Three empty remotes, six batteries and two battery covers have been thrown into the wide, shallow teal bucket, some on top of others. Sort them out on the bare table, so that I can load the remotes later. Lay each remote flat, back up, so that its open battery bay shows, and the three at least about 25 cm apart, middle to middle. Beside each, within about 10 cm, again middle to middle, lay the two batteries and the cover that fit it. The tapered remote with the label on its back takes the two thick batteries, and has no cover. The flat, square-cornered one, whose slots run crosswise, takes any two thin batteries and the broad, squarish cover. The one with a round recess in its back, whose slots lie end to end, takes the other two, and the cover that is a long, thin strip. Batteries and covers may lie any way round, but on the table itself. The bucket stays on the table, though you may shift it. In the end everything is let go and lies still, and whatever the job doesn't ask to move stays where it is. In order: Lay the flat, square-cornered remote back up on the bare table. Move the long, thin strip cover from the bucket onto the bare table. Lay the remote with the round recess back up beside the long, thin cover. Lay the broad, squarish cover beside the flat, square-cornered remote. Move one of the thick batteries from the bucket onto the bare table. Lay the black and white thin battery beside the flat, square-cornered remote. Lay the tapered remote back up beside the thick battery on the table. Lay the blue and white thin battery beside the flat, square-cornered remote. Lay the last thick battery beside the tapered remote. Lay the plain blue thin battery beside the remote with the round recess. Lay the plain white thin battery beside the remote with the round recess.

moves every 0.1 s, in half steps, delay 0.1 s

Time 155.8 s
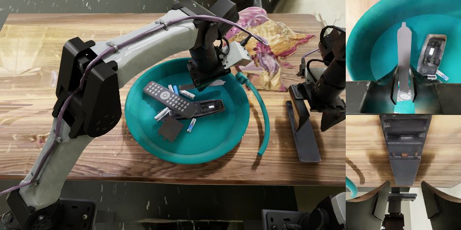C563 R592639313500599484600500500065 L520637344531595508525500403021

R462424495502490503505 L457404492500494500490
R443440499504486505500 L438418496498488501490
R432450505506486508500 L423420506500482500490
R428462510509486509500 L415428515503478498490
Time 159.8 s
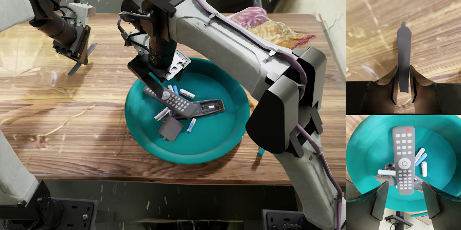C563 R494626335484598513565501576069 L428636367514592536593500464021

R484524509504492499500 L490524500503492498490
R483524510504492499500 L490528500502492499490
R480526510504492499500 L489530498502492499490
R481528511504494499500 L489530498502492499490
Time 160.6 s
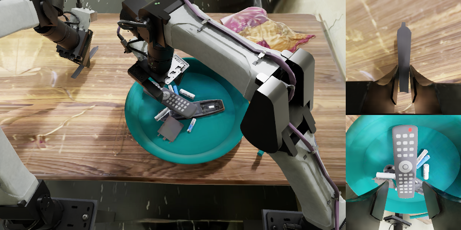C563 R494631335487598512564500577069 L428640367514592536593500464021

R482504513506494505500 L489510495500492497490
R482504513506494505500 L489510495499492498490
R482504513506496505500 L492506496500492500490
R487504509505496504500 L494502499
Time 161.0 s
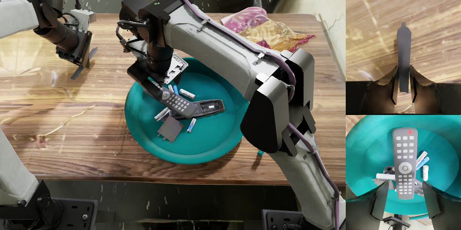C563 R493631335485598513563499578069 L426641367514592537594499466021

R492504506
R496500505
L497494502
L498496501
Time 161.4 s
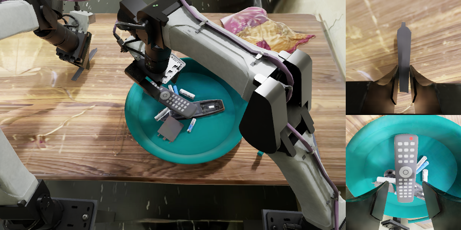C563 R491631336484598514562499579069 L427642367514592537594499467021

L498496501
L497496500
L497496500
L497496500
L498496501
L500496500
hold
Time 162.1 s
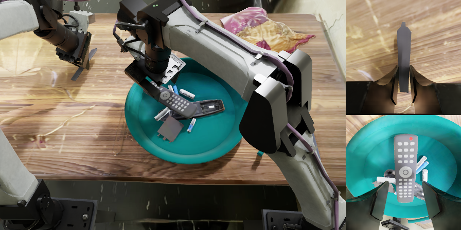C563 R491631336484598514562499579069 L426642367513592537595500467021

L500496500
L500496500
R500516500498502501500 L502510499
R500532500497502502500 L501524502
R500532500 L501522502
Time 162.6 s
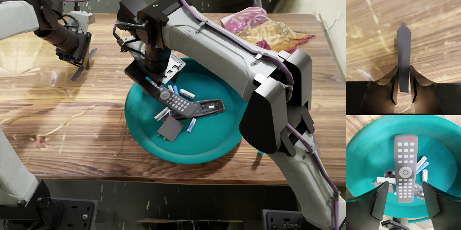C563 R491632336484598514562499579069 L426643367513592537595500468021

R500534497495502504500 L501524504
R494528499497502507500 L502526506
R496532498495502506500 L501530504
R497520500496502508500 L500528503
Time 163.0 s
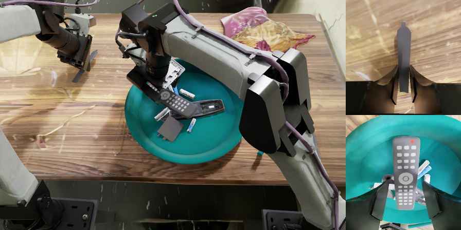C563 R491638336485598513562499579069 L426645367513592538595500468021

R496514501496502508500 L500526503
R498516497496502508500 L502526499
R498518497493502507500 L502524499
R499518496493502507500 L500526497
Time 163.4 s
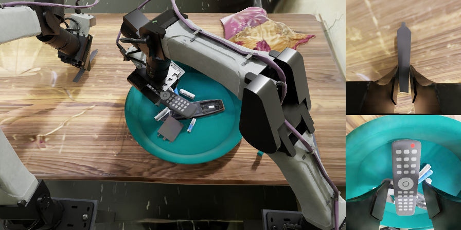C563 R491641337484598514562499579069 L426645367513591539595501468021

R499514498494502509500 L500524497
R500514497493502507500 L502522496
R501508494493502507500 L500514497
R499502496495502506500 L500506500
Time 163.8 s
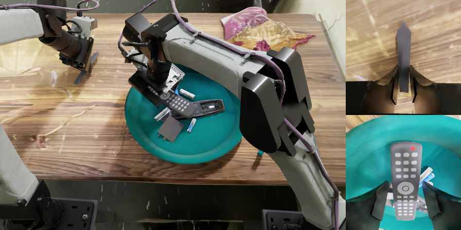C563 R491643337483598514562500578069 L426648367513592537595500468021

R501502494495502506500
R500500493494502505500
R501500492494502505500
R501498494494502505460 L500500500499500498514
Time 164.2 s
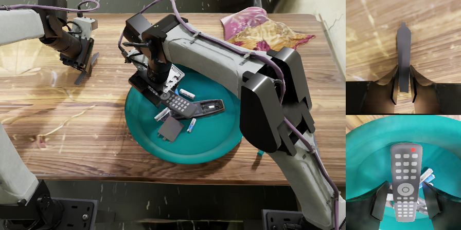C563 R490643337482597513562501578069 L426648367513592537595500468021

R504498495495502504460 L500500500499500498514
R500494497498502501460 L502498499502500499513
R500494497500502500460
R500494497500502500460
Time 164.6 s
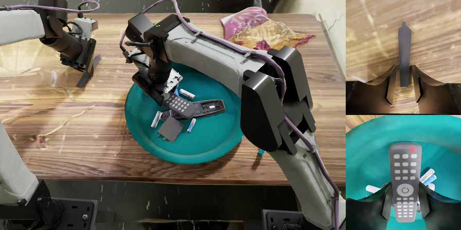C563 R491644336480597511562504578048 L426649367513592537595500468034

R500494497500502500460 L500496500
R502494499 L501494502
R502494499 L501494502
R502494499 L500496500
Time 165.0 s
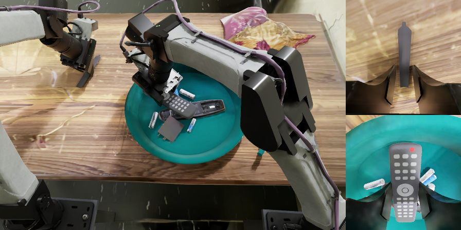C563 R491644336480597511563504578048 L426649367513592537595500468034

R502494499 L500496500
R502494499 L501494502
R502496499 L501492502
R500496500 L502492503
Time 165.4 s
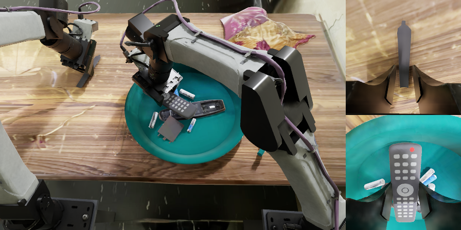C563 R491644336480597511563504578048 L426649366513592537595500468034

R500496500 L502492503
R498496501 L502492503
R498496501 L501492502
R498496501 L501492502
R498496501 L501492502
R500496503 L501492502
R498496501 L500494503
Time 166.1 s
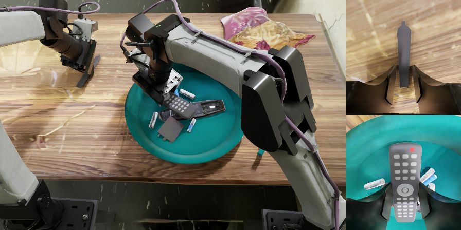C563 R491644336480597511563504577048 L426649367513592537595500467034

R498496501 L501496502
R498496501
R498496501
R498496501
R503476500 L500478500
R504454499 L500456500
R508432497 L500436500
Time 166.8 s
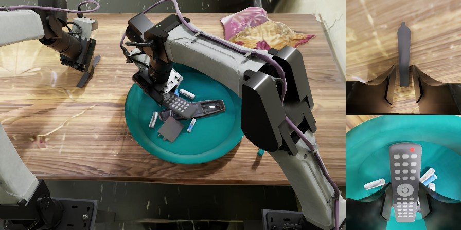C563 R491644336481598510563504577048 L426648367513592538595500467034

R506414498 L500422500
R508404497 L502418496496502498500
R512406496502500503490 L503424488493502497500
R519412491503508510490 L516434474489502491540
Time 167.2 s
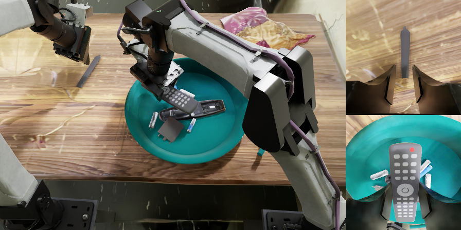C563 R491632336479597512563504578048 L427635369514590541594501467034

R523418488503514518490 L525442462485502486540
R523428488502522530490 L539450455482502479532
R513438498505528541490 L549454452483502473509
R496454508506530550490 L560460449482504469506
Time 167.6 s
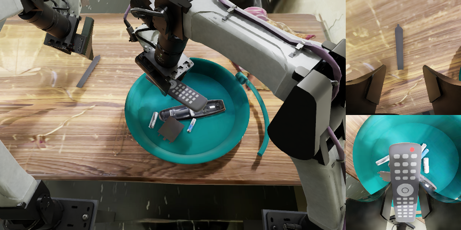C563 R497622332475596514568507573048 L430627366520590538594494466079

R483462517507530554490 L563462447483504466500
R475464520507528557490 L566464447483504463500
R472460523506528560490 L568466448483504463500
R472456523506526562490 L573468444482504461500
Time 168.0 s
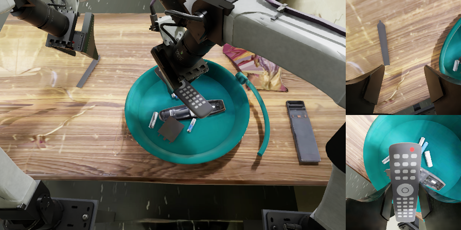C563 R501617331460590519577521561048 L437621361534588534591478465082

R472452523507526564490 L575474440479506461500
R472452523505524565490 L577480436476506460500
R472450523505522565490 L577482436476506460500
R472448523504520566490 L577482436476506460500
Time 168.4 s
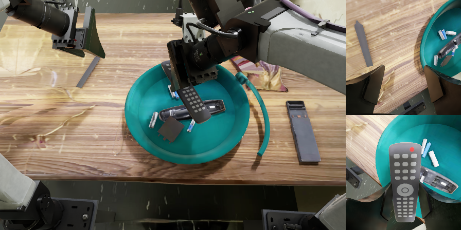C563 R503615330442577527578542546048 L447616355551581530584460465082

R474448522504518566490 L579480435476506460500
R475446520505516568490 L579480438478506459500
R475442520505514568490 L578480441478508459500
R478440521503512569490 L577480446479508458500
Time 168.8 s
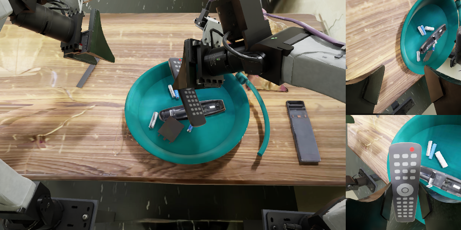C563 R504614329429563532570563534048 L456613346565572522575443467082

R480436520504512571490 L579480452484506457500
R483436517504510571490 L579480452484506457500
R486434515504508571490 L578478454485506456500
R486428515506504570490 L577478459485506456500
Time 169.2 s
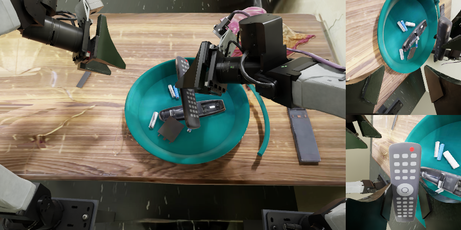C563 R505614329420547537557579523048 L465612340576562517564430469082

R489426513507504571490 L575478460485508456500
R493428510506500570490 L576478462487508455500
R496438505505498568490 L576478462487508455500
R499450506502496568490 L573476462487508455500
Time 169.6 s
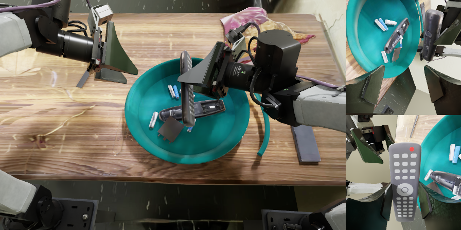C563 R506609330412524541533593516048 L475610333587548511549417473082

R503456500501496566490 L573474464490508455500
R502456499506496550490 L571472466490508455500
R500452497513494535490 L570470467490508455500
R500452497518494521490 L566466472492508459500
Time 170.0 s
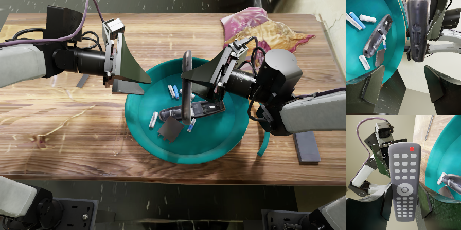C563 R506607330409503542508599509048 L487610325596529506529407480082

R500470497515496514490 L559464479495508462500
R500486500511496509490 L549464486498506467500
R501490502510498507490 L534472493500504476500
R501496502509498506490 L528486494499504481500
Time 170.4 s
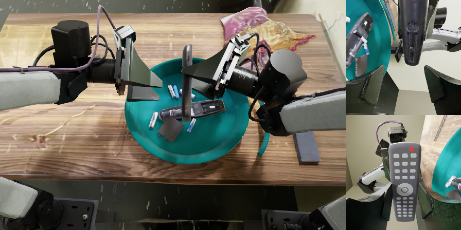C563 R506604330409498541503599512048 L493606321599515504515403481082

R501494502508500504490 L525498494494504485500
R500492500507500503490 L526508491493504487500
R500492500 L525512490492504489500
L523510491492504489500
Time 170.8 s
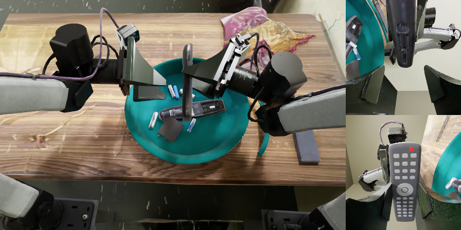C563 R506603330409495540501599516048 L497603320600506502506402480082

L523510491493504490500
L521512492493502490500
L516512495494500495500
L513516501493500497500
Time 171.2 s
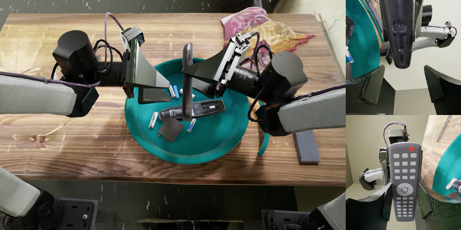C563 R506603330409494540501599516048 L499602318600501500501402481082

L509516506494498499500
L509520506493498500500
L509524506493498500500
L509526506491498501500
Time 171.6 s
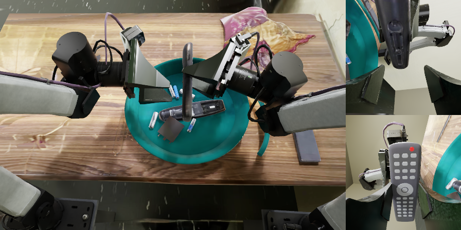C563 R506603330409494540501599516048 L499602318600500499499402481082

L508522504494498502500
L505510504
L502502503
L501502504
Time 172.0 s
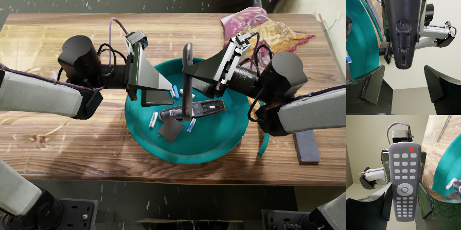C563 R506603330409494540501599516048 L500604318600500499500401484082

L500502503
hold
hold
hold
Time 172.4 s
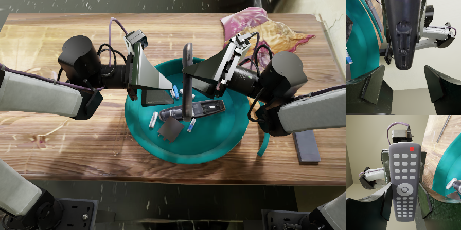C563 R506603330409495540501599516048 L500604318600500500500401484082

hold
hold
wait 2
L522502499
L540502498
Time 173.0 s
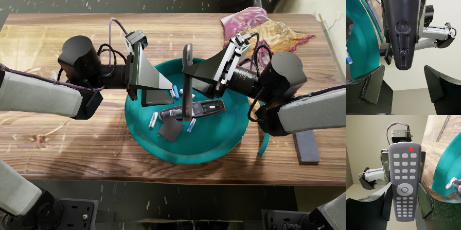C563 R506603330409495540501599515048 L500604318600500500500401484082

L556500499
L560494504
L542486514504496499500
L523486518503494498500
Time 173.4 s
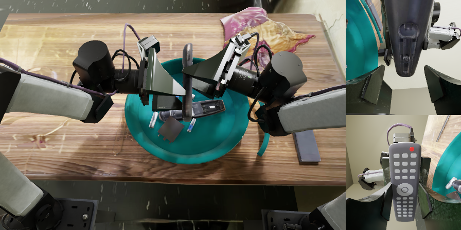C563 R506603330409495540501599515048 L508606315600501498501401485082

L509490519
L506490515
L504490512
L505488511
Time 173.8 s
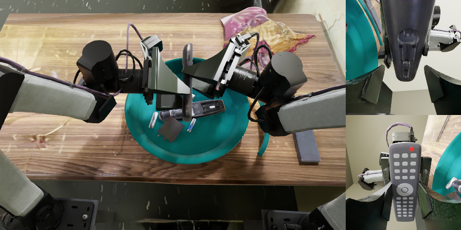C563 R506603330409495540501599515048 L509606316600501500501401485082

L504488509502500499460
L503492508502500499460
L501498502500500500460
L500498500498500501460
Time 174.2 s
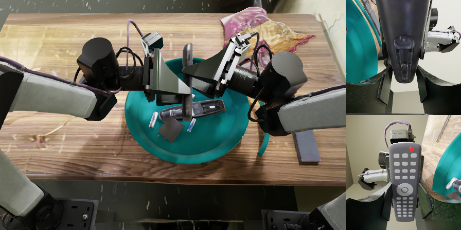C563 R506603330409495540501599515048 L510605317600500500500401483048

L500498500498500501460
L500498500498500501460
R500500500502500499522
R500500500502500499522
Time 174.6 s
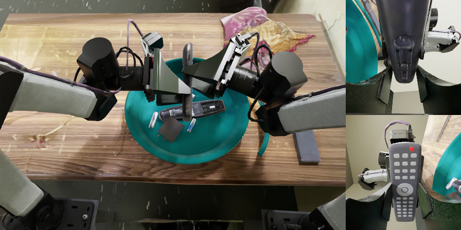C563 R506603330409495540501599515048 L510605318600500500500401483048

R500500500500500500520
L500494500
L500492500
L500492500505500496490
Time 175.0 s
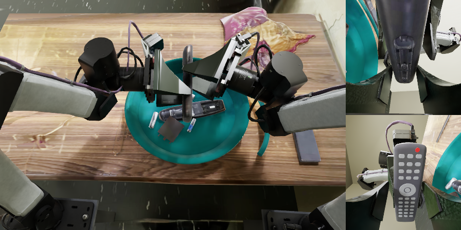C563 R506603330409495540501599516068 L510606318600502500502401486048

L500492500505500496490
R509500496 L490492500505500496490
R520502490 L478492501505500496490
R531504485 L469492498
R538504477 L460494497
R522510472493498487500 L450502499505504511490
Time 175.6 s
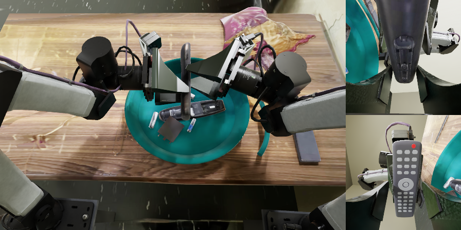C563 R510604330409496542502599514068 L507605320600501503502401485048

R502514469486498478500 L442508502505506524490
R488524467480500465500 L436514507506508535490
R483546470471502457500 L437522511505510541490
R478564474465506451500 L434538508500512544490
